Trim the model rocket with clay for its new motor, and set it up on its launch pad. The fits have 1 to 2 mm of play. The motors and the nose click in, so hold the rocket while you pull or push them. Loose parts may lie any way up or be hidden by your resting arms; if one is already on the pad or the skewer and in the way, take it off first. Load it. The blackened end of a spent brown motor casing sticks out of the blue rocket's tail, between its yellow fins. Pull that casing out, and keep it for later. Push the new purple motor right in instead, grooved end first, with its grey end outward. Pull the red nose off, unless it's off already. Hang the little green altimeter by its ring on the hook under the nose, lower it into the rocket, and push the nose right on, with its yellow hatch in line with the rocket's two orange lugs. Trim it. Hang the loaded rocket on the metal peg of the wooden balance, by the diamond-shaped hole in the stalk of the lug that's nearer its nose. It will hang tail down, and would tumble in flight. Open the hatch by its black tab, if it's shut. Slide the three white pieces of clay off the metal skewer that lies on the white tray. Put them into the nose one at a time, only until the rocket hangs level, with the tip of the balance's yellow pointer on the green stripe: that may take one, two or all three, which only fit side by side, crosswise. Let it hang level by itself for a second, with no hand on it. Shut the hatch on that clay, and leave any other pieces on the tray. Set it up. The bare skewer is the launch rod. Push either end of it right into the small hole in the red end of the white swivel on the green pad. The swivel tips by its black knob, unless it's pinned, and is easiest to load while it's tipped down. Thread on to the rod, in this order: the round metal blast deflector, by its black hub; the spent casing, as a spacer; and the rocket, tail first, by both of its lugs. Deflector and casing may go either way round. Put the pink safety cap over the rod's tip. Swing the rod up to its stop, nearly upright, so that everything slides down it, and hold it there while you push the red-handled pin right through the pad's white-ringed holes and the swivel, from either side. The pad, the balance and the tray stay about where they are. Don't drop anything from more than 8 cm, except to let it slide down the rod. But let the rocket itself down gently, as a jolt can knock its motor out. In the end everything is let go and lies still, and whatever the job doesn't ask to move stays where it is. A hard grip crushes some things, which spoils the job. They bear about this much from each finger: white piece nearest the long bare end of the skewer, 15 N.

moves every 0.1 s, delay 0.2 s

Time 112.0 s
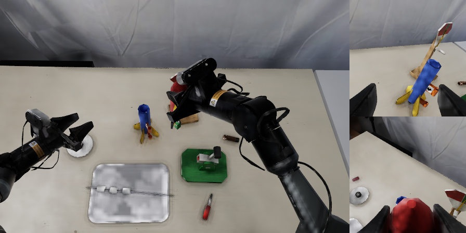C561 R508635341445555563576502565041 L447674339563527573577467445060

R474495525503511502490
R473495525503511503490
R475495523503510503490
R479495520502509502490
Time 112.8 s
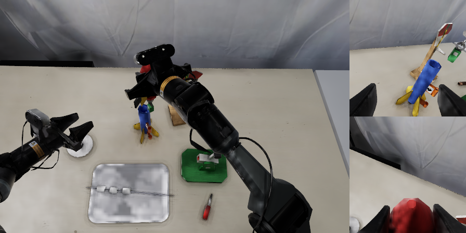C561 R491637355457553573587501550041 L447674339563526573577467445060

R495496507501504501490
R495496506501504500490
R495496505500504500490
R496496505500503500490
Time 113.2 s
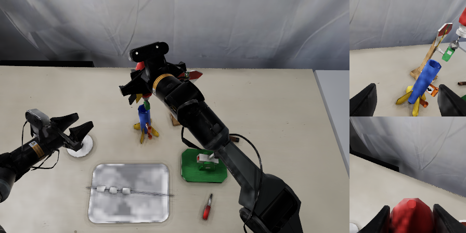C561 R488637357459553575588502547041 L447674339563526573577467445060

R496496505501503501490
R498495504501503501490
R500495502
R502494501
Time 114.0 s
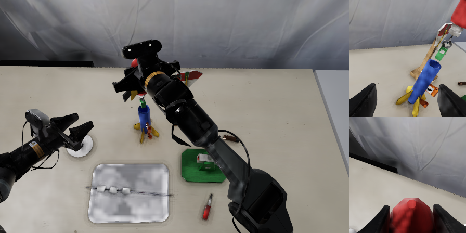C561 R486638359462553576590502544041 L447674339563526573577467445060

R502496500
R501498499
hold
hold
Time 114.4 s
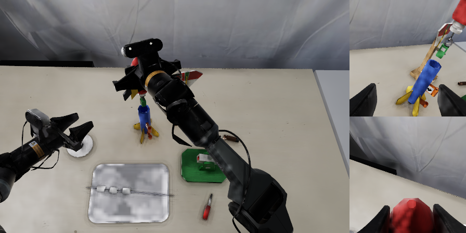C561 R486637359462552576590502544041 L447674339563526573577467445060

R500505499
R500511499
R499513499
R498512500
R497509500
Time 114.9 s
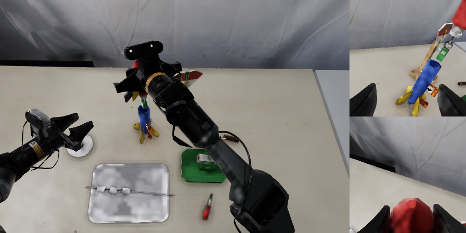C561 R487640359463554576590501543041 L447674339563526573577467445060

R497507500
R498506500
R498506500
R498509500
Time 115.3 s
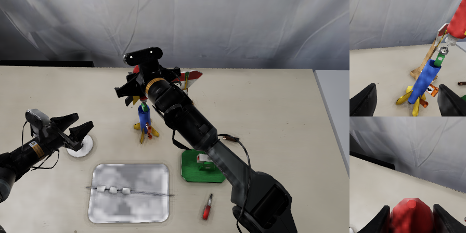C561 R487644359463554576590501543041 L447674339563526573577467445060

R498513500
R498518500
R498521501499499501490
R498513501
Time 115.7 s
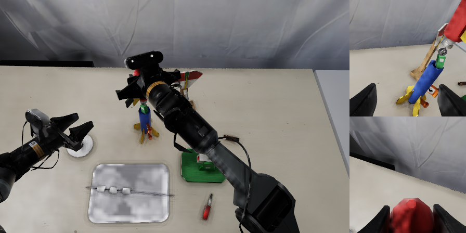C561 R487648359463553576590501543041 L447674339563526573577467445060

R498511500
R500515500
R500518500
R500518500
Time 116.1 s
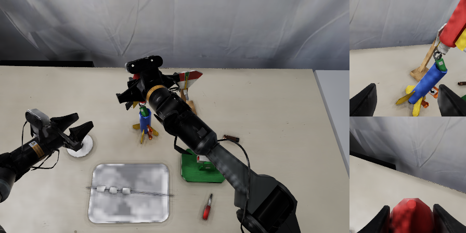C561 R486649359461551577590502544042 L447674339563526573577467445060

R501520500497501499490
R501523499496501499490
R501525499496501499490
R500528499496501498490
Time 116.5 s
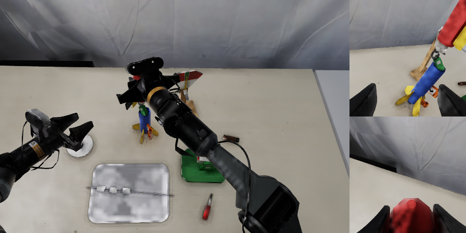C561 R486649359460548578590502544041 L447674339563526573577467445060

R500528499495501498490
R501528498494501497490
R502527498494501497490
R502527498493501497490
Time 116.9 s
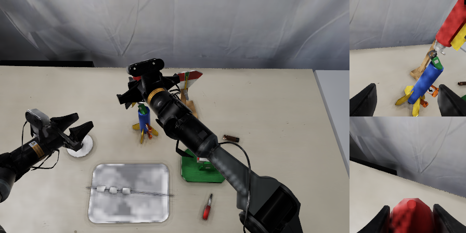C561 R486650360460546579590503544041 L447674339563526573577467445060

R502527498493501497490
R502527498493501497490
R502525498494501496490
R502523498494501497490
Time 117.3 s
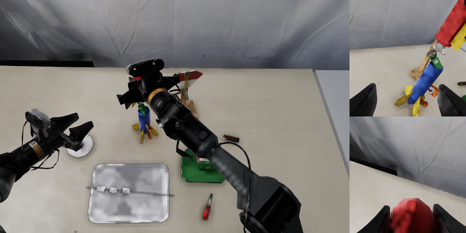C561 R486650360459546579589503545041 L447674339563526573577467445060

R502521498495501497490
R502519499495501497490
R501516499496501497490
R501516500496501497490
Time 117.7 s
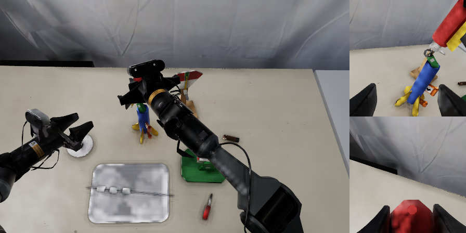C561 R486651360459547578589503545042 L447674339563526573577467445060

R501516499496501497490
R501516499496501497490
R501516500496501497490
R501516500496501497490
R501516500496502498490
R501516500496502498490
R501516499496502498490
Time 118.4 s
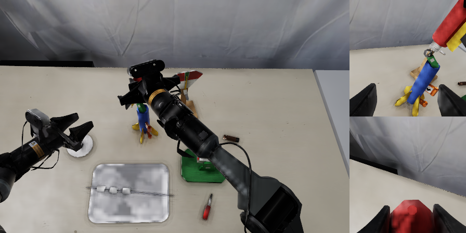C561 R486651360459547578589503545042 L447674339563526573577467445060

R501516500496502498490
R501512500496502498490
R501507499496501497490
R501503499496501497490
R501499500496501498490
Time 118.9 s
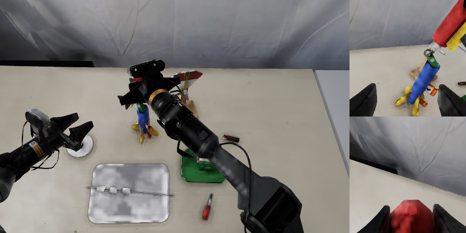C561 R486651360459547578589503545042 L447674339563526573577467445060

R500495500498501498490
R500491501
R500487501
R500483501
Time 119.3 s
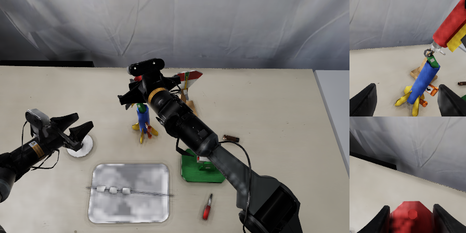C561 R487651359461551577590503543042 L447674339563526573577467445060

R500483501
R500483501
R499484502503500501490
R499484502504500501490
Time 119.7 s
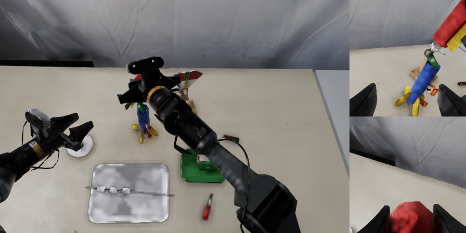C561 R487651359462554575590503543042 L447674339563526573577467445060

R499483502504499501490
R499483502504499502490
R499485501504499502490
R500486501503500502490
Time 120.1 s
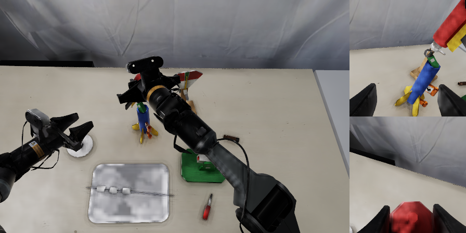C561 R487651359463555575590503543042 L447674339563526573577467445060

R500487502503500501490
R500488501503500501490
R499488501504499502490
R499489501504499502490
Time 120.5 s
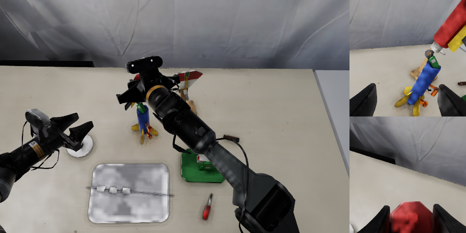C561 R487651359463555575591503542042 L447674339563526573577467445060

R499490501503499502490
R499491501503499502490
R500492500
R500494500
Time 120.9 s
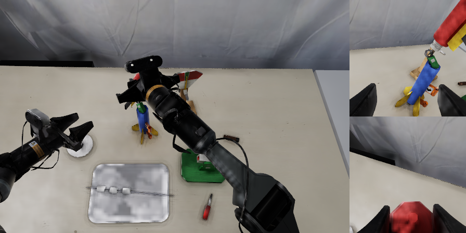C561 R486650359463554575590502543042 L447674339563526573577467445060

R501497500
hold
R501503501
R501503501
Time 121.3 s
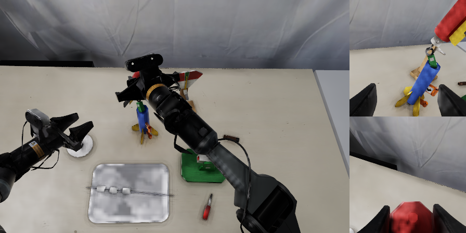C561 R486648359461552576590503544042 L447674339563526573577467445060

R501502501
R501502501
hold
hold
